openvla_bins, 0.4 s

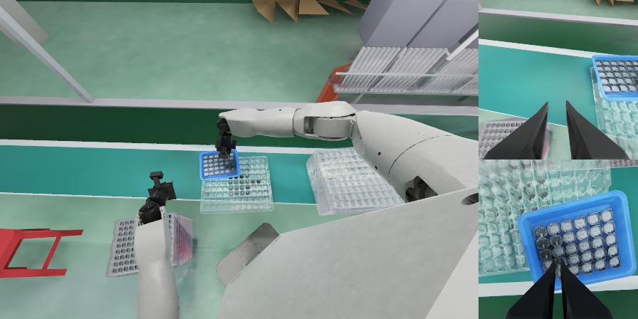R -68 -15 909, -2 73 68, -100 -7 4, 8. L -332 112 792, -9 -39 92, 99 -12 5, 28. Base. Head -38 63. Camera 900, -1 -45 -90

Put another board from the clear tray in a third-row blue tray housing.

128 133 132 128 128 128 0 128 128 128 128 128 128 85 128 128 128 128 128
